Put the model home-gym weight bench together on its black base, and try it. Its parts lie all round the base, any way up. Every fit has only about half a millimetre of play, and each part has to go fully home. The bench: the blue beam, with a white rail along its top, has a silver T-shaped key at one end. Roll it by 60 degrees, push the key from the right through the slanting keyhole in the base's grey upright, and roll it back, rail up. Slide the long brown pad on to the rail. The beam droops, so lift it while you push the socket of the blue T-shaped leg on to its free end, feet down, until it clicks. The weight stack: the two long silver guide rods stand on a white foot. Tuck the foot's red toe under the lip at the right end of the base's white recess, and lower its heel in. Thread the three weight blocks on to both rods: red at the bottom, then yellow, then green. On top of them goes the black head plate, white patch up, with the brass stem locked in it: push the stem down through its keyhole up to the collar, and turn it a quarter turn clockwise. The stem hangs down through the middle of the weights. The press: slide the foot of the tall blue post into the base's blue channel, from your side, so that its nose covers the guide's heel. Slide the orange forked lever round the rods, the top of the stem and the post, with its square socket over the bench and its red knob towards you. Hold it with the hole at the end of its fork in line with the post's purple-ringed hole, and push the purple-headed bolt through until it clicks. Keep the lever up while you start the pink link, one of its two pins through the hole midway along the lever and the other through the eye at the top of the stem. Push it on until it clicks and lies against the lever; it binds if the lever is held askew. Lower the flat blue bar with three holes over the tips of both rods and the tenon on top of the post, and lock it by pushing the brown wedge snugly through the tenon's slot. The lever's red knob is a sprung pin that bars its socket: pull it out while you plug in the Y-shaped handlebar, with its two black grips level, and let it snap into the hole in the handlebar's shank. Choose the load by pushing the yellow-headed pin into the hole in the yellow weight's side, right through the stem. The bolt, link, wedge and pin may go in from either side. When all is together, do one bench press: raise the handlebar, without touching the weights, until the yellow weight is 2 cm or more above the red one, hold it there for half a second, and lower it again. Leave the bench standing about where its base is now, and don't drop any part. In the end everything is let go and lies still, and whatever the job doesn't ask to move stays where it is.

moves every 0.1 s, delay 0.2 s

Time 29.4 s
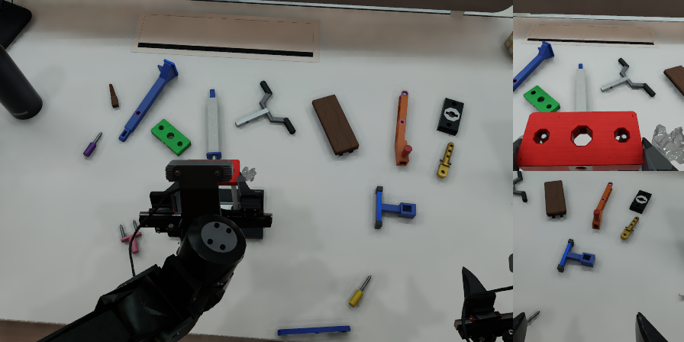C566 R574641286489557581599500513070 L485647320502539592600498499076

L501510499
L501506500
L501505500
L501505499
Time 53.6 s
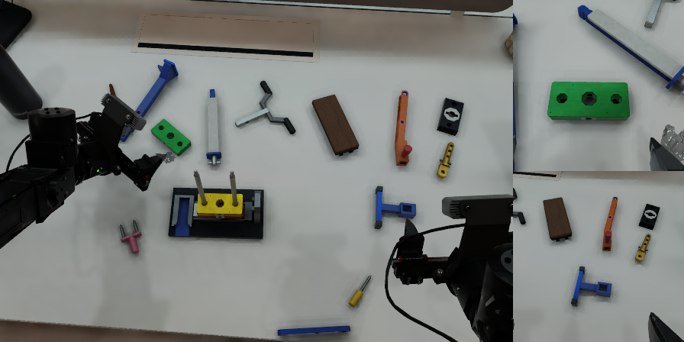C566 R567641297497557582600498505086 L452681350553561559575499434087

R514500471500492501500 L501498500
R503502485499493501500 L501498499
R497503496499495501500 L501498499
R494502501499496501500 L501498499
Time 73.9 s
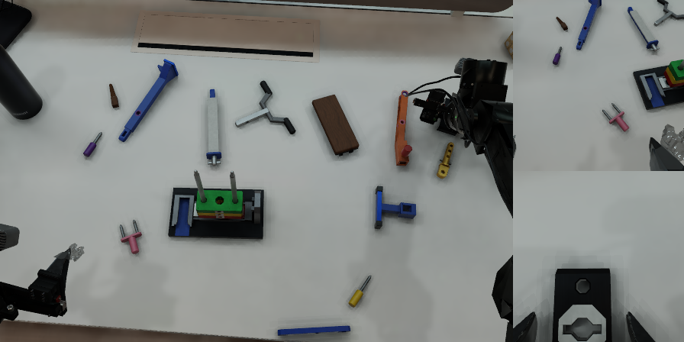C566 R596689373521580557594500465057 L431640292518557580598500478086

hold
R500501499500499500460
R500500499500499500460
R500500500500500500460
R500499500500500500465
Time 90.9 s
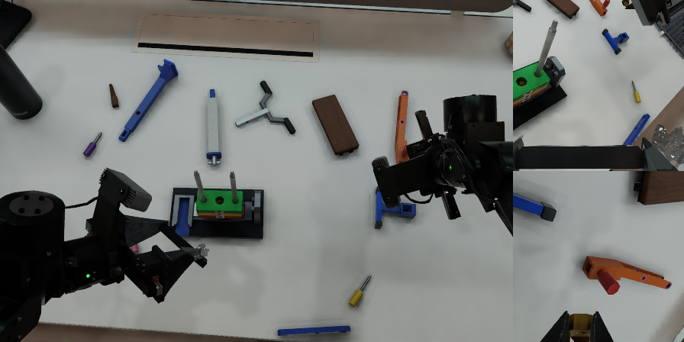C566 R565670335493589545481454587016 L484643293581551530557447437076

R469480485493534533490 L538498481489516490490
R469481484491534533490 L519496489494509494490
R469482483489533533490 L508495494498504497490
R470482482487533533490 L502495497
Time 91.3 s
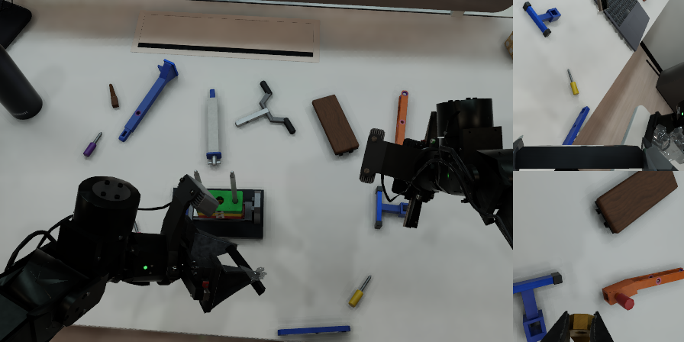C566 R554664330478586545536464586016 L500644286590544506537432437076

R470482482485532533490 L501496498
R470482481483531532490 L501496498
R470481480482531532490 L501496498
R471481478480530532490 L501496498
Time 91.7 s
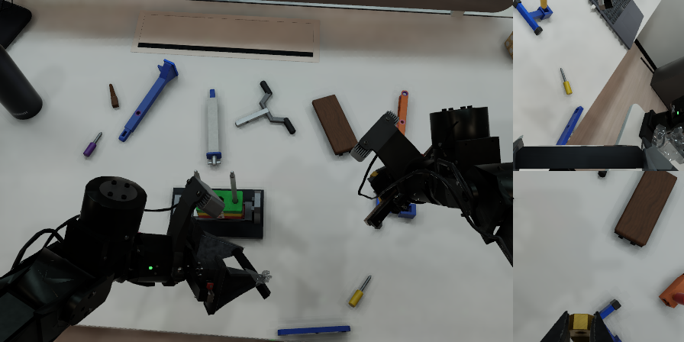C566 R543658323463583543576500565016 L500644286590543506537432437076

R471481478479529531490 L500498498
R472480477476529530490
R472480476475528530490
R472481474473527529490
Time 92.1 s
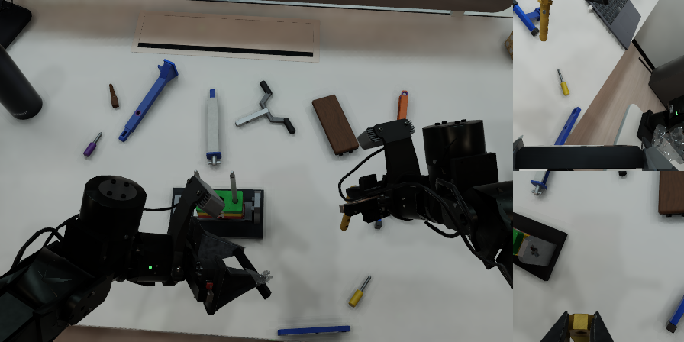C566 R533653314450577539586542528016 L500643286591542505535432436076

R472481474471526528490
R472481472470525527490
R472481471469524526490
R473484473474518521490
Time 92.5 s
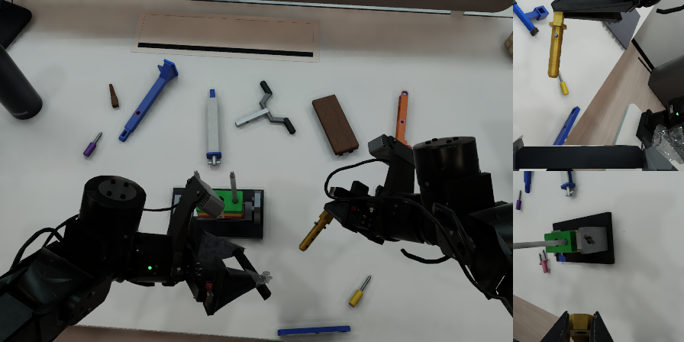C566 R524647304437571532569570480016 L500643285591542505535431436076

R475487477480514517490
R485492487489508510490
R493493496496503505490
R497494501
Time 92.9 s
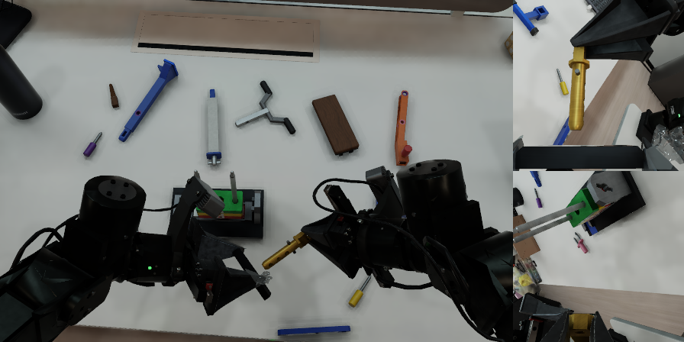C566 R515644295430566527547572448016 L500643285591542505535431436076

R498495501
R498495502
R498495502
R498495501
R498496501
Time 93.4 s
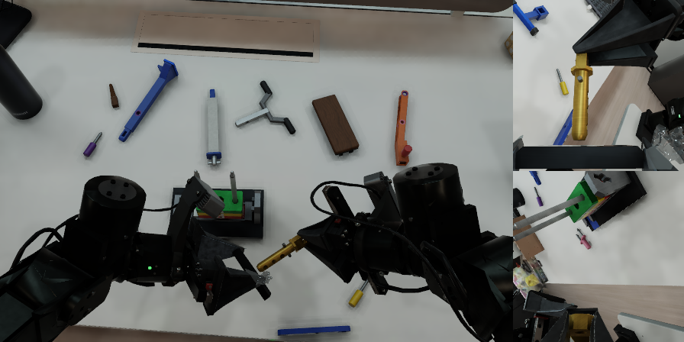C566 R515644295429565527546572447016 L500643285591542505535431436076

R499498501
hold
hold
hold
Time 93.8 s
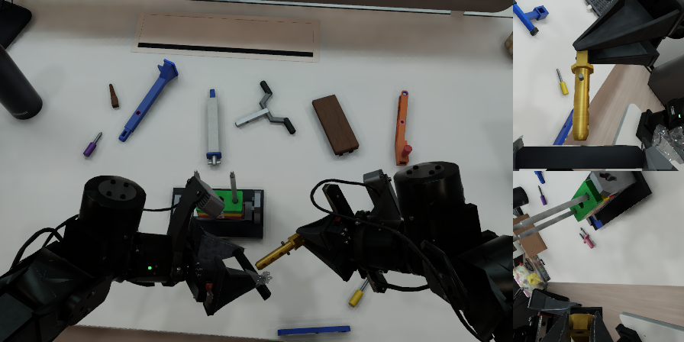C566 R515643296429564527545572448016 L500643285591542505535431436076

R499499499502499499490
R498497499504497498490
R498498499504497498490
R498501498
R500503498
R500503499
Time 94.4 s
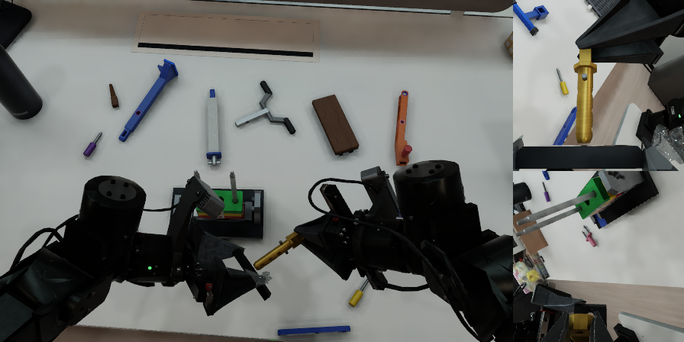C566 R514642295428564528547574452016 L500643285590542505535431436076

R501503499
R501503499
R501503499
R501503499
R501503499
R500503499
R500502500
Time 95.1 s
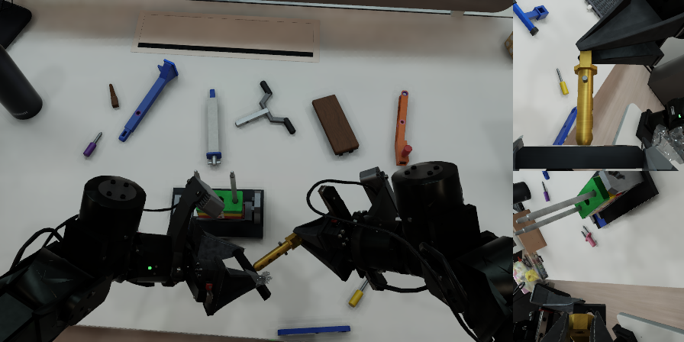C566 R514642295429564528548574452016 L500643285590542505535431436076

hold
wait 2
R498500498
R496501497
R494501496
